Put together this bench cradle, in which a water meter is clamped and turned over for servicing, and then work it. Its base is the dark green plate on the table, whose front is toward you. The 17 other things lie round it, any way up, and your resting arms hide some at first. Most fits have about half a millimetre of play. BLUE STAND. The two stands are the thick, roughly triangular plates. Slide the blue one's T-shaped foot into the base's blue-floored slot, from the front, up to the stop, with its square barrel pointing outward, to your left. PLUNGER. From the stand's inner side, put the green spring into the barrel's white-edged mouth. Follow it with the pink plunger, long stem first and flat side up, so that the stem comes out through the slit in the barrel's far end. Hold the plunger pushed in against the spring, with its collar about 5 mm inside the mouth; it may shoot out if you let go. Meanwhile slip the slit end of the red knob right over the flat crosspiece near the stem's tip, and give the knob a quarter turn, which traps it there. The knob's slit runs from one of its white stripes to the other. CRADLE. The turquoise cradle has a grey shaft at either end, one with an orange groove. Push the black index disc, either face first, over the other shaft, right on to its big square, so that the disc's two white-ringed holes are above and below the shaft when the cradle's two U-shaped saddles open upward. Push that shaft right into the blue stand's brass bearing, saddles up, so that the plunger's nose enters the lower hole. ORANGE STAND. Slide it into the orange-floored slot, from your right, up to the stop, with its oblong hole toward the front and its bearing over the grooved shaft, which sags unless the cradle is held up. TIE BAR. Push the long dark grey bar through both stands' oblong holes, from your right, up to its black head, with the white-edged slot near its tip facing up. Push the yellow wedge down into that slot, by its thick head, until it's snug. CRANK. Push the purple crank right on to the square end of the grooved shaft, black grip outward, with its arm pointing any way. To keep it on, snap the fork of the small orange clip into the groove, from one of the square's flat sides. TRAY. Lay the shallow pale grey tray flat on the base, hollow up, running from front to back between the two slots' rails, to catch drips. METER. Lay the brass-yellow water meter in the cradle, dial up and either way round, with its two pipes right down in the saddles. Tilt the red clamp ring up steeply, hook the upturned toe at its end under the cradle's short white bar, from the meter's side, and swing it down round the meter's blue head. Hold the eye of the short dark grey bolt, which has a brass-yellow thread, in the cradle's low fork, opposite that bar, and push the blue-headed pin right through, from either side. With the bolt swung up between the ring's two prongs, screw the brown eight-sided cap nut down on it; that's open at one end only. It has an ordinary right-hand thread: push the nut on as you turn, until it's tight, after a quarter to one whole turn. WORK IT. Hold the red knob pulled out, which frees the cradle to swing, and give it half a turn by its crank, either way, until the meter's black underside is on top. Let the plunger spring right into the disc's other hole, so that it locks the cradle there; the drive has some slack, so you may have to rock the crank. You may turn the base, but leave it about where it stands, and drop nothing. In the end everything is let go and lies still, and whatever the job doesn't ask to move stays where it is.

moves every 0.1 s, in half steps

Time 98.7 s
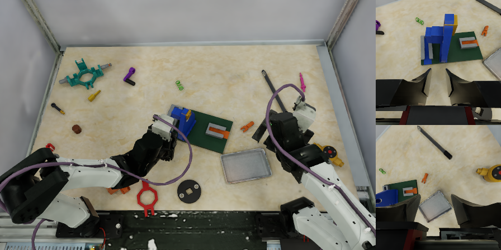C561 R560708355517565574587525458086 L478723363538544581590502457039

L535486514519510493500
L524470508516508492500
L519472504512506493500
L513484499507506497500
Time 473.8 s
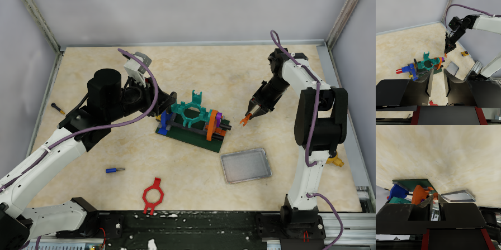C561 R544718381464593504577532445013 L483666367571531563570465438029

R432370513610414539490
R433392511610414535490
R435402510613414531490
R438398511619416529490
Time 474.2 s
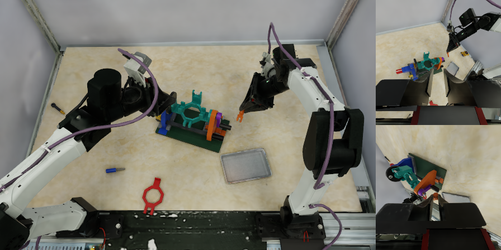C561 R537706380447581523581557487013 L483666367571531563570465438029

R439394513625416524490
R438394511629418523490
R438400507634420519490
R439404502636422518490
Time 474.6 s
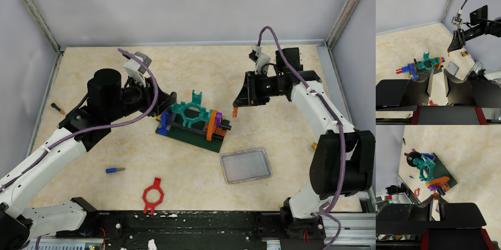C561 R529694378426558535567555549013 L483666367571531563570465438029

R441414497637426516490
R441416493636430514490
R449436490621442513490
R457450489605452511490
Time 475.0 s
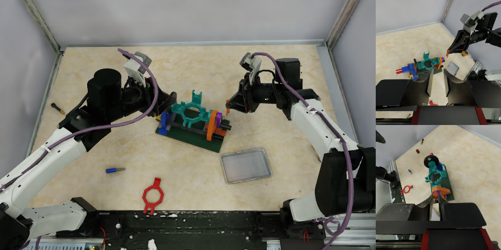C561 R522690375413536534545526586013 L483666367571531563570465438029

R470484488573468510490
R480510486546478508490
R486504491533486507490
R490490495527490504490
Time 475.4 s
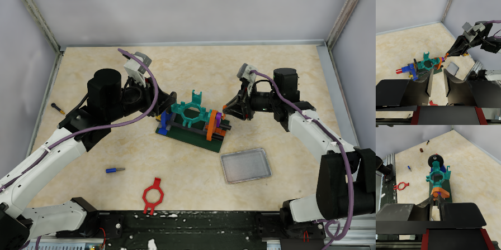C561 R520693373410530532537514592013 L483666367571531563570465438029

R490478502527492504490
R491480499523492504490
R491482499523492504490
R490482497520492503490
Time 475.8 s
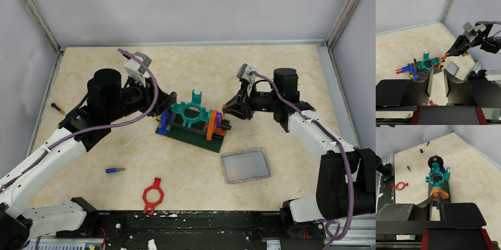C561 R520693373410529532536511593013 L483666367571531563570465438029

R493482498519494504490
R496482500516496502490
R498484501511498502490
R500488504507498502490
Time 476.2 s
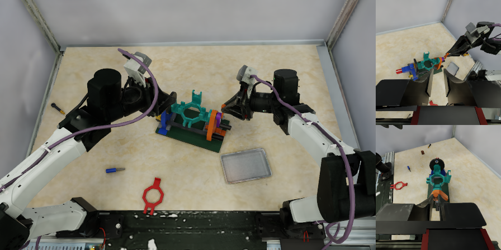C561 R519691373408525531533505594013 L483666367571531563570465438029

R500494504
hold
hold
hold
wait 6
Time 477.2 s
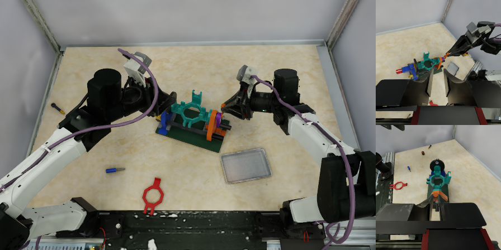C561 R519691373408525531533505594013 L483666367571531563570465438029

hold
hold
hold
hold
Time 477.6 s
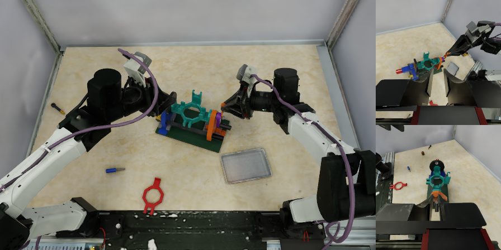C561 R519690373408525531533504594013 L483666367571531563570465438029

hold
hold
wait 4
R501506502
R501512502
